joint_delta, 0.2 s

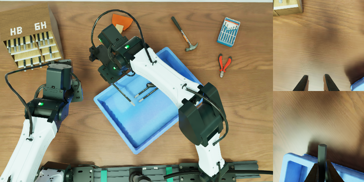R joints 41 123 105 -54 -18 -2, 344 101 122, 0 42 -91, 71 -64 -30, 7. L joints -12 66 44 -34 -8 -12, 300 222 149, 57 6 -82, 8 -100 -2, 17. Camera 30 30 885, 32 -4 -95, -3 -100 3

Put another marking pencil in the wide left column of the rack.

R497526549502506616493 L436460504478452439499
